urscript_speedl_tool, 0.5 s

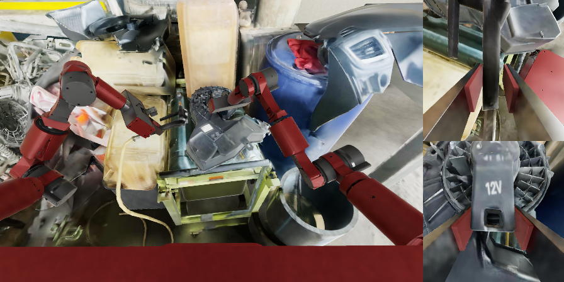R 48 528 656, -19 77 61, 95 0 30, 43. L -198 472 472, 42 88 23, 48 0 -88, 24. Base. Head 0 49. Camera 1294, -1 75 66, 100 1 0

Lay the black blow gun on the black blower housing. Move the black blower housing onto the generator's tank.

speedl(in_tool([-0.041, -0.004, 0.065, 0.00, -0.01, 0.01]), a=5) # right
rq_move(255) # right
speedl(in_tool([0.000, 0.000, 0.000, 0.00, 0.00, 0.00]), a=5) # left
rq_move(255) # left
set_base([0.000, 0.000, 0.003])
set_head([0.00, 0.00])
